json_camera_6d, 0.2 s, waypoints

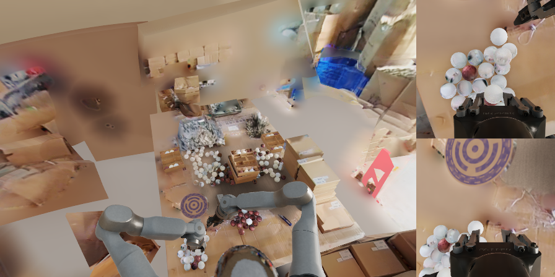R 15 542 1218, -31 69 65, 91 3 41, 41. L -57 637 1115, 3 70 71, 100 3 -7, 36. Camera 1310, -2 -71 -71
{"right": {"position": [0.015, 0.542, 1.218], "rotation": [-0.263, -0.724, 0.638, 0.912, 0.029, 0.409], "gripper": 0.041}, "left": {"position": [-0.057, 0.637, 1.115], "rotation": [0.069, -0.711, 0.700, 0.997, 0.031, -0.066], "gripper": 0.036}}

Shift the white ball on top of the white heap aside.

{"right": {"position": [0.025, 0.536, 1.220], "rotation": [-0.264, -0.719, 0.643, 0.917, 0.020, 0.399], "gripper": 0.041}, "left": {"position": [-0.053, 0.634, 1.114], "rotation": [0.069, -0.714, 0.697, 0.997, 0.032, -0.066], "gripper": 0.025}}
